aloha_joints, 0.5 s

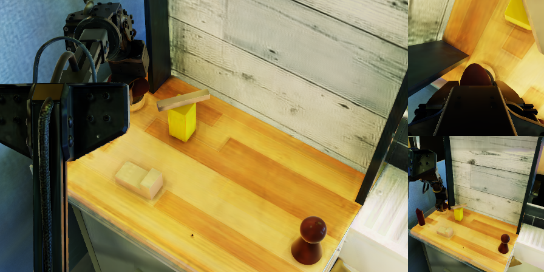R joints 37 53 -29 -1 50 98, 400 291 42, 22 12 -97, -85 -47 -25, 39. Camera 9 -123 671, 48 35 -80, 58 -81 0
[0.640, 0.918, -0.498, -0.017, 0.871, 1.708, 0.76]

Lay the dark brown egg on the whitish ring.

[0.635, 0.931, -0.505, -0.005, 0.869, 1.696, 1.00]
